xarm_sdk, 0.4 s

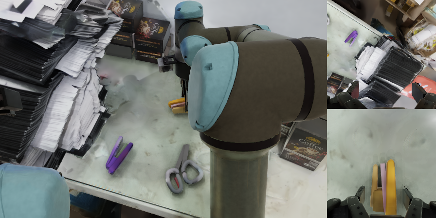R 610 -189 28, -19 3 -98, 97 -15 -19, 65. L 373 262 441, 51 -3 -86, 1 100 -3, 88. Camera -22 74 893, 58 -17 -80, -28 -96 0
right.set_servo_cartesian([610.3, -189.1, 27.8, -168.9, -0.2, 81.3])
right.set_gripper_position(631)
left.set_servo_cartesian([373.4, 262.4, 440.6, -177.9, 30.8, -179.3])
left.set_gripper_position(849)

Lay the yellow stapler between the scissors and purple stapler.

right.set_servo_cartesian([608.5, -187.9, 23.2, -168.8, -0.2, 81.3])
right.set_gripper_position(237)
left.set_gripper_position(850)
